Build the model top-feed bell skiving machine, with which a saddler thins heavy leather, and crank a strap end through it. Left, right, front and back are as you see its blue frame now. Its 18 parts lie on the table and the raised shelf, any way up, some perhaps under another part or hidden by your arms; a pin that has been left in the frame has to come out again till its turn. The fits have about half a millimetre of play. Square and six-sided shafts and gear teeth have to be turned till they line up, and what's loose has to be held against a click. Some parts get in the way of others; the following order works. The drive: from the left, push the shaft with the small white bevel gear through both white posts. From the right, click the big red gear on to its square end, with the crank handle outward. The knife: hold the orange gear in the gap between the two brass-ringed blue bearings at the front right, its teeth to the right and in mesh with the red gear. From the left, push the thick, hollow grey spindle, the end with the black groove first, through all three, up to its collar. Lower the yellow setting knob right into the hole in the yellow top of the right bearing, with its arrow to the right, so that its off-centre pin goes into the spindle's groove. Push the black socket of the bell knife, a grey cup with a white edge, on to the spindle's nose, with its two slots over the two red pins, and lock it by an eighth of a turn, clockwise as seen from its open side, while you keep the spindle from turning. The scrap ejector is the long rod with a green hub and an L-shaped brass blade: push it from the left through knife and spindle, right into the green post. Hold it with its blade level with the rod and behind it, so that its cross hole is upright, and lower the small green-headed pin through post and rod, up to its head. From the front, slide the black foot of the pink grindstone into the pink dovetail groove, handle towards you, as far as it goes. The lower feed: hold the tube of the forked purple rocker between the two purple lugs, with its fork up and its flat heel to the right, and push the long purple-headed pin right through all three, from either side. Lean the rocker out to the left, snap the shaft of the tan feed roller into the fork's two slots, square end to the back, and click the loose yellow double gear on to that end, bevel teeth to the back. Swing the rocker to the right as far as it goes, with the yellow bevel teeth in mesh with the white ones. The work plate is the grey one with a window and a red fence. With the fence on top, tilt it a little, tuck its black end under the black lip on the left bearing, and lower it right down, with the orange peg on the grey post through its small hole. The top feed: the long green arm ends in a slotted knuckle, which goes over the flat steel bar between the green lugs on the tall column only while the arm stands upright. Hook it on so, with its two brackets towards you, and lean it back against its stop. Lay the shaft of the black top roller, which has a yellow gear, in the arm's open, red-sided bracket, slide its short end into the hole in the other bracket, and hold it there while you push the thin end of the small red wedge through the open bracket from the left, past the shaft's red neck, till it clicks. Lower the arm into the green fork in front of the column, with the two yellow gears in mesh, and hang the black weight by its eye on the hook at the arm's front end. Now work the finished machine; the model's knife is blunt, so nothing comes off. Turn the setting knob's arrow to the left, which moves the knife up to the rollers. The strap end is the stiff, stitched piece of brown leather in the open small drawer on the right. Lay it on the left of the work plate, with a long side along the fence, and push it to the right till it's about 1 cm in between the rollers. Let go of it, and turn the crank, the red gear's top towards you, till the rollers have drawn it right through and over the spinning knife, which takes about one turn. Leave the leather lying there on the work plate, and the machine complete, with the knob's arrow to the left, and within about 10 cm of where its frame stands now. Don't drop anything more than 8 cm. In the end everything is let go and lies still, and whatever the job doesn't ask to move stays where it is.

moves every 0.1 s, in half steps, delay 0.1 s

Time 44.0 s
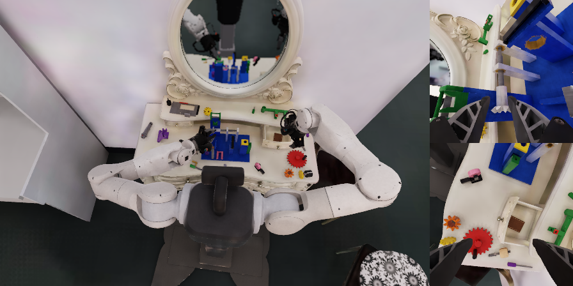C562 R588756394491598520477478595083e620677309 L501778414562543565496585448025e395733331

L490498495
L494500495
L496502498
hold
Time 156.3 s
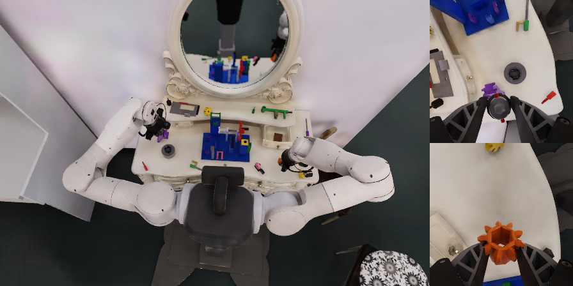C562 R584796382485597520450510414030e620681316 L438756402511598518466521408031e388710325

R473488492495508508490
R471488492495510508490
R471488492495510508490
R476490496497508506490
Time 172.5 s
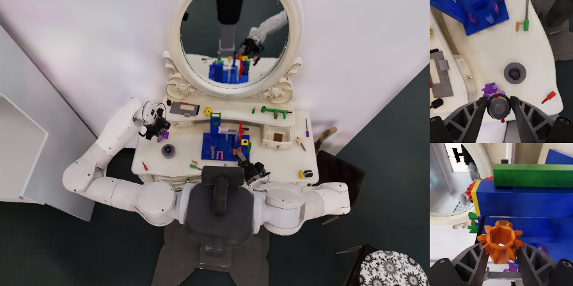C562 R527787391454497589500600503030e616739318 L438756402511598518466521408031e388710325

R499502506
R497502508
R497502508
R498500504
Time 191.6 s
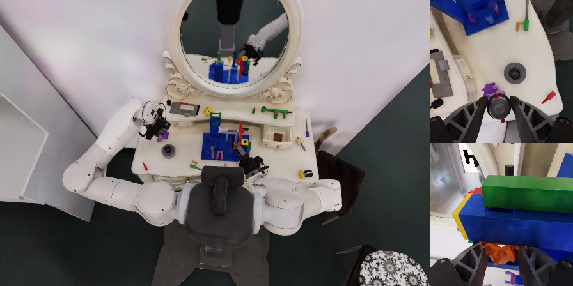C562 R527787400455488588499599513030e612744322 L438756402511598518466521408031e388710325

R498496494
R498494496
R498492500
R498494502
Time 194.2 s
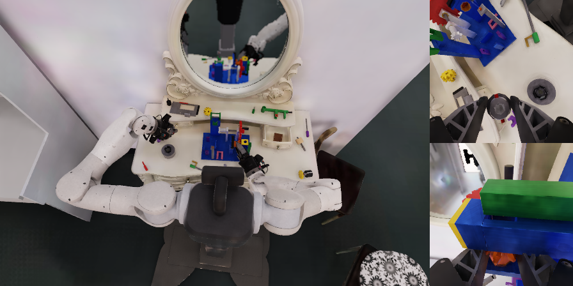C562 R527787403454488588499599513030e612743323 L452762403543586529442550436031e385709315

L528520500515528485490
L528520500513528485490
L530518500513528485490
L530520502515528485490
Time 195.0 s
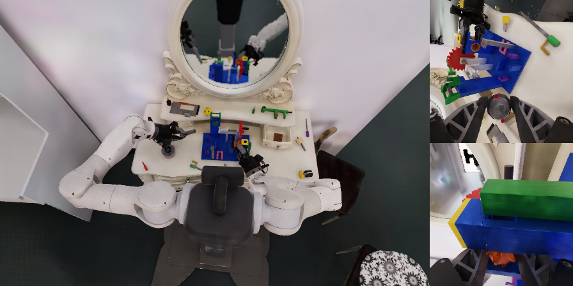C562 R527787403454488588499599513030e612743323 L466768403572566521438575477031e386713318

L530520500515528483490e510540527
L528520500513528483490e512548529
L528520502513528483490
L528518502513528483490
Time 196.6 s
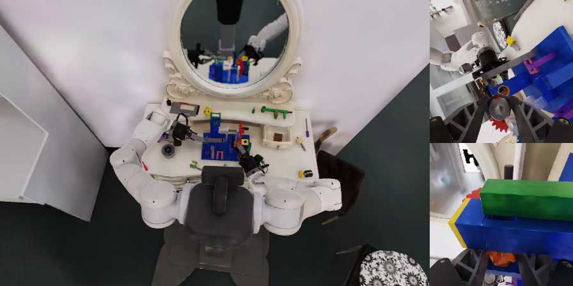C562 R527787403454488588499599513030e612743323 L492782402591526467492587549030e413737352

L510516505506508496490
L506514503
L504514502
L506510501
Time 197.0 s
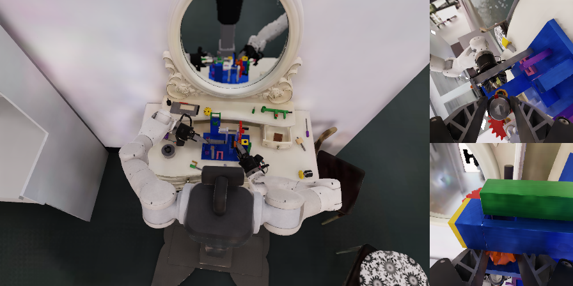C562 R527787403454488588499599513030e612743323 L493785403590526465495586552030e419737357

L506510498
L504510498
L504510500
L506510500500502500490
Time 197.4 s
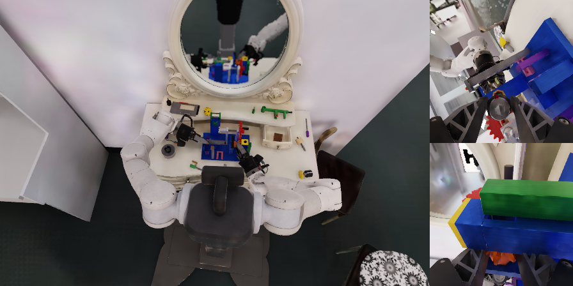C562 R527787403454488588499599513030e612743323 L495787403590526465496586552030e420738357

L504508498
hold
hold
hold
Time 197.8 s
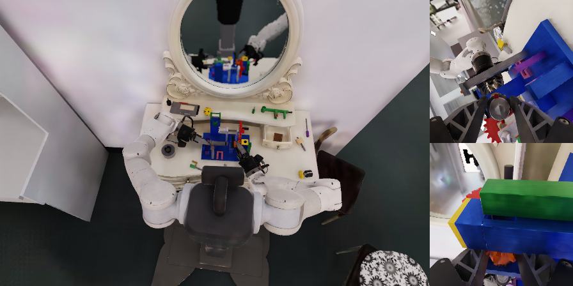C562 R527787403454488588499599513030e612743323 L495788402590526464496586552030e421737358

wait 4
L504500500500498500490
L508500497498496502490
L508500495
L508500495498498502490
L510500497e495524482
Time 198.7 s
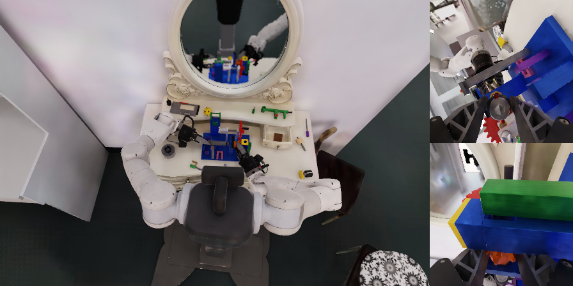C562 R527787403454488588499599513030e612743323 L497788402590527466494586551030e420738357

L506500496498498502490e496528480
L506500498
L500502498
hold
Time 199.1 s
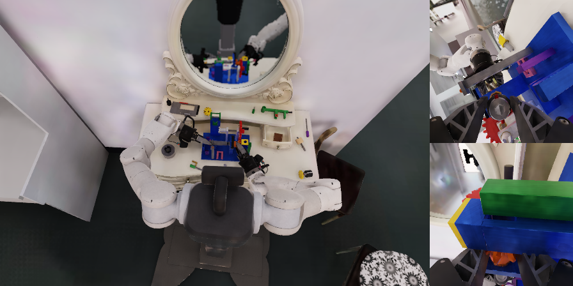C562 R527787403454488588499599513030e612743323 L498788402590527466493586550030e420741355

hold
L500504498498502500490
L498504498494504500490
hold
hold
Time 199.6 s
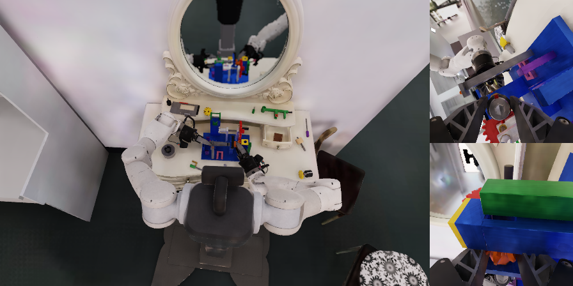C562 R527787403454488588499599513030e612743323 L497788401590526464494587548030e421741356

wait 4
L502500500
L506500500
L506500500
L508498497
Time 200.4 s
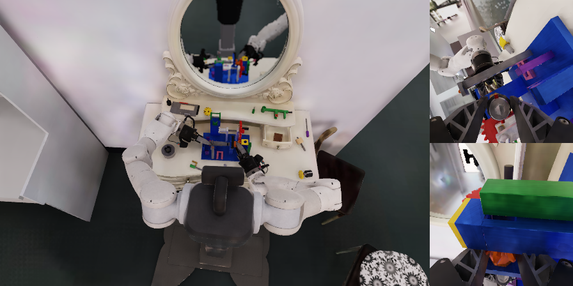C562 R527787403454488588499599513030e612743323 L498789402589527464493587548030e421741356

L508498499
L508498499e505514494
L506500500e505514494
L508498497
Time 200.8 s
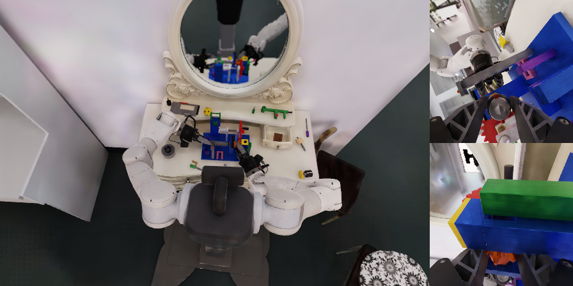C562 R527787403454488588499599513030e612743323 L499788402589527464493587548030e422742356

L510500497
L512500499
L512500497
L512500497
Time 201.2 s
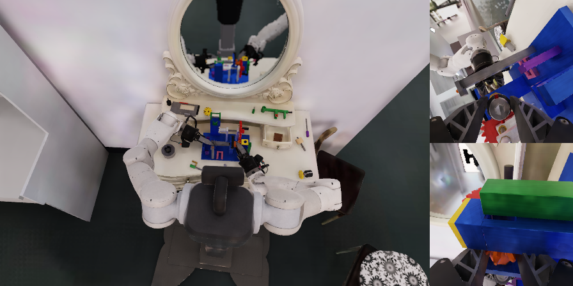C562 R527787403454488588499599513030e612743323 L500788401589527464493587548030e422743355

L510500497
L510500499
L512500499
L512500499
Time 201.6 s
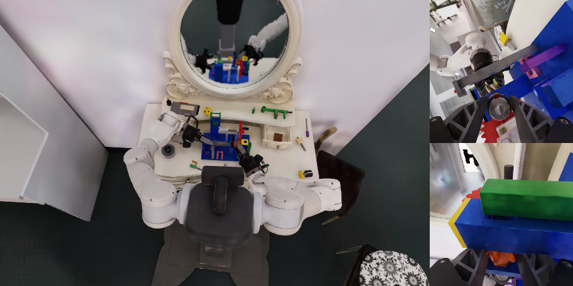C562 R527787403454488588499599513030e612743323 L502788401589527464493587548030e423743355

L512500497
L514502497
L512504497
L510504497
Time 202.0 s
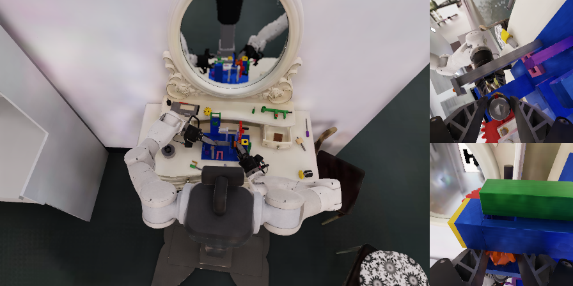C562 R527787403454488588499599513030e612743323 L504788401590526464494587548030e423743356

L510504497
L510504497
L510504497
L510504497
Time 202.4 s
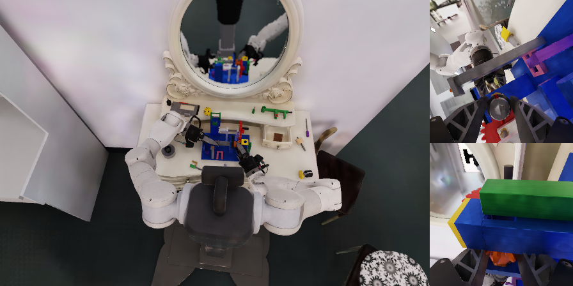C562 R527787403454488588499599513030e612743323 L505788401590526464494587548030e424744356

L510504497
L508504497
L504504498
L502504498
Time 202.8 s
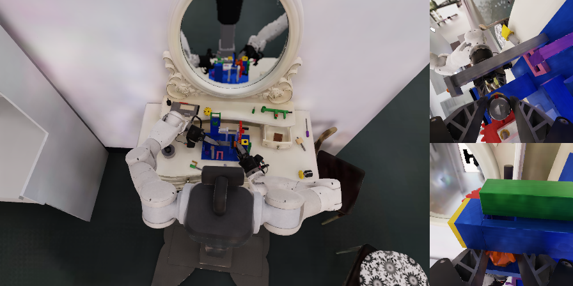C562 R527787403454488588499599513030e612743323 L507788401590526464494587548030e424744356

L502504498
L502504498
L502504498
L502504498
L500504498
hold
hold
R500498500500500500514
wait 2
R504500502502500500492
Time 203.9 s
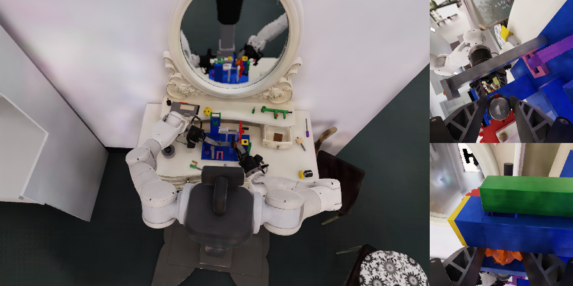C562 R527787402454488588498599513042e612743323 L507789401589527464493587548030e424744356

R504500502502500500491
R504500502500502498494
hold
R504498502
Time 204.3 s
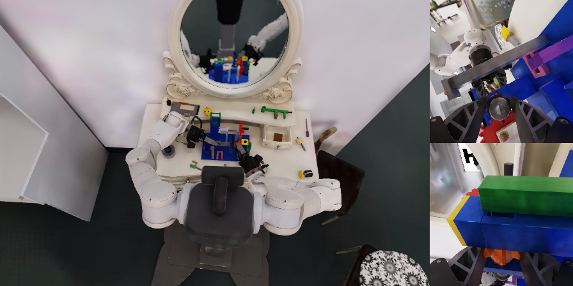C562 R527787402454488588498599513034e612744323 L507788401590526464494588548030e424744356

R504498502
R504498502
R504498504
R504498504
R504498502
R504498502
R504498502
R504498504
R504498504
R504498502 L502498500
R504498502 L504498500
R504498502 L506500500
R504498504 L508500499
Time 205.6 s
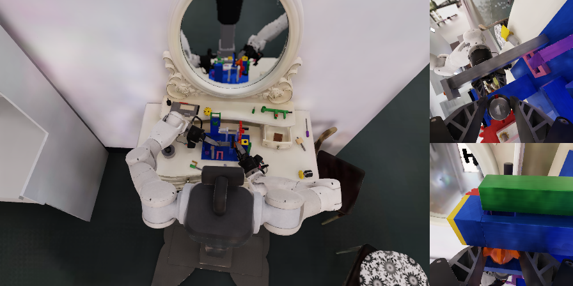C562 R527787402454488588499599513034e612743323 L507788401589527464493587548030e424744356

R502498502 L508500499
R502498502 L508500499
L508500497
L508500497
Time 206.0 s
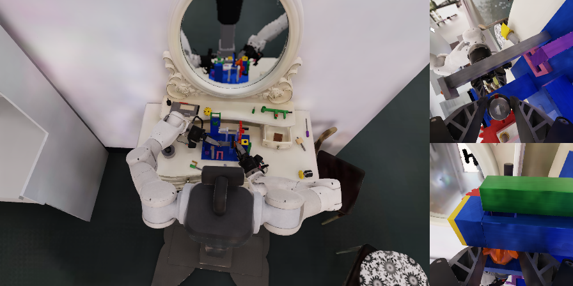C562 R527787402454488588499599513034e612743323 L509788401589527464493587549030e425744356

L504500498
hold
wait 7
R505502492
R511502483
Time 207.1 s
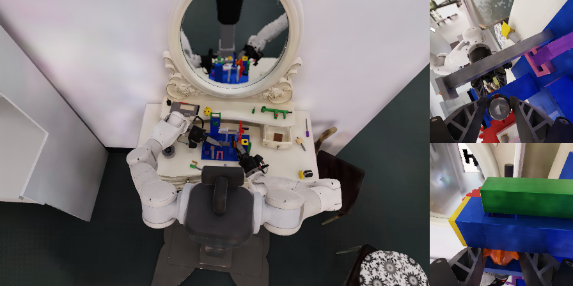C562 R527787402454488588499599513034e613743322 L509788401590526464494587548030e425745356

R510504477
R510506475 L500500500500500500473
R504508482 L500500500500500500473
R503508484 L500500500500500500473
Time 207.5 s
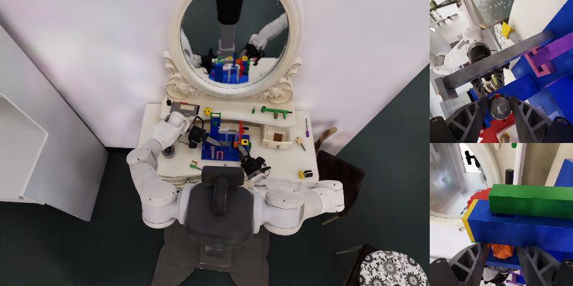C562 R530787399455487588499599514034e614742320 L509788401590526464493587548028e425745356

R504508482
R506508481
R504508482
R503508484
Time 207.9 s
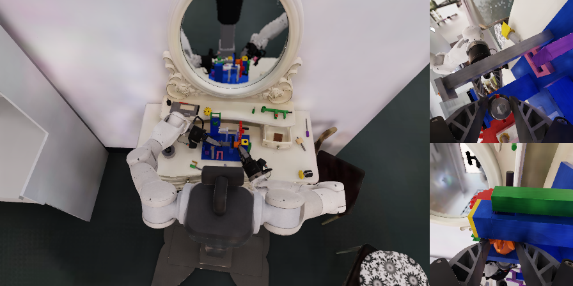C562 R531787397455487588499599514033e615742319 L509788401590526464493587548028e425745356

R503510484
R503510486
R503510486
R501508486
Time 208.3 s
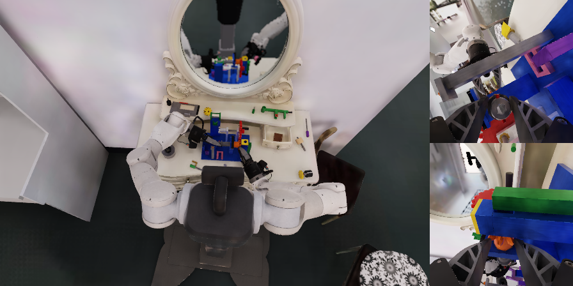C562 R532787395455487588499599514033e615741318 L509788401590526464493587548028e425745356

R501508486
R501508486
R503508486
R503508486
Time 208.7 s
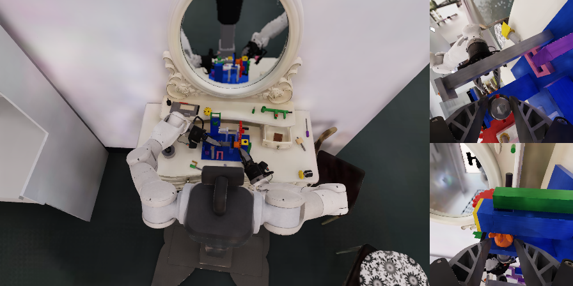C562 R533788393455487588499599514033e616741317 L509788401590526464493587548028e425745356

R503508486
R501508486
R503508486
R501508490
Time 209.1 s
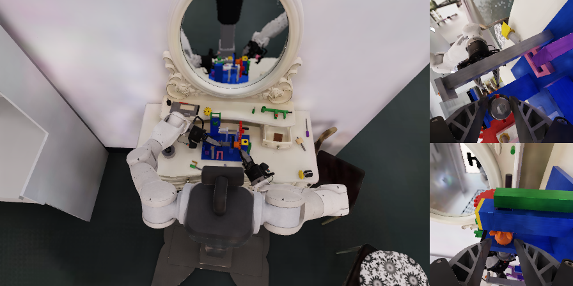C562 R534788391455487588499599514033e616741317 L509788401590526464493587548028e425745356

R500508494
R498508494
R498508494
R498506494
R496506494
R496506494
R498508496
R501476484503490488500
R502444472508480475500
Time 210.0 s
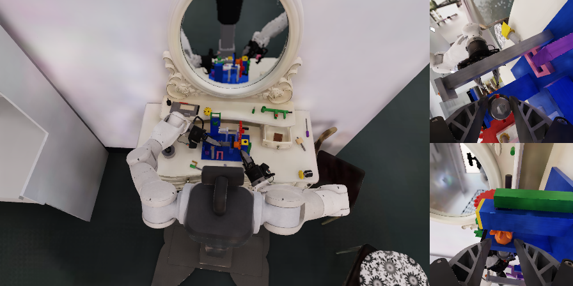C562 R534787390453487587500599515033e617739315 L509788401590526464493587548028e425745356

R508424471510478471500
R506424471508478473500
R506424471510478473500
R506424471510478471500
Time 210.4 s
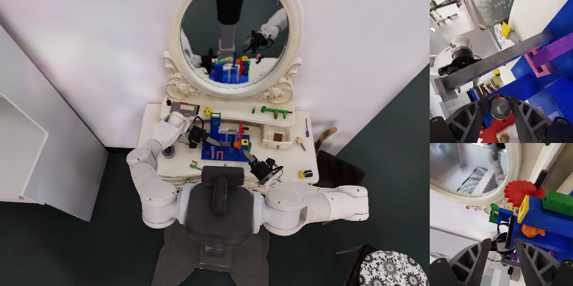C562 R535771384436493576520595525033e625721306 L509788401590526464493587548028e425745356

R508424473510480471500
R510424475512480471500
R512434479512478471500
R517444485512478471500
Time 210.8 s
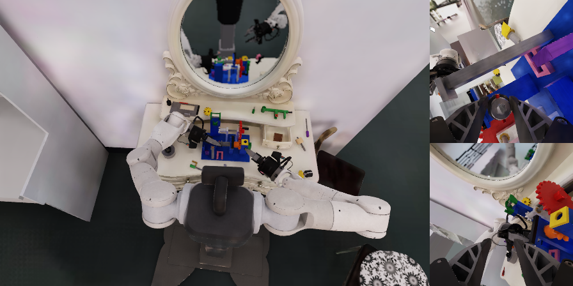C562 R537757378424503565534587536033e627707291 L509788401590526464493587548028e425745356

R521456490512480471500
R525466492512480471500
R528478494510480473500
R528484500510484475500
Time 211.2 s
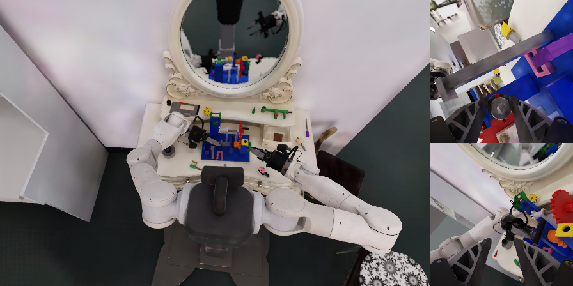C562 R541750376416515553544575549033e625701282 L509788401590526464493587548028e425745356

R522492502506488481500
R524496502506488481500
R528500502508484477500
R528500504506486479500
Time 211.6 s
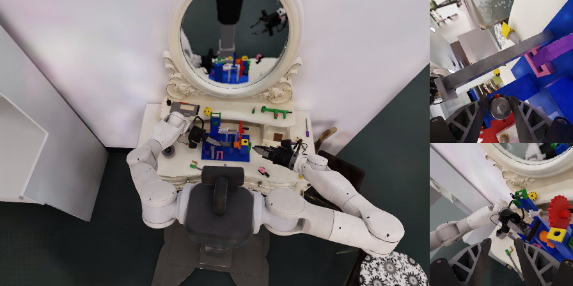C562 R545748375414523546548567557033e625700280 L509788401590526464493587548028e425745356

R526500504506488481500
R526502502506486479500
R526502504506486481500
R527502506506486481500
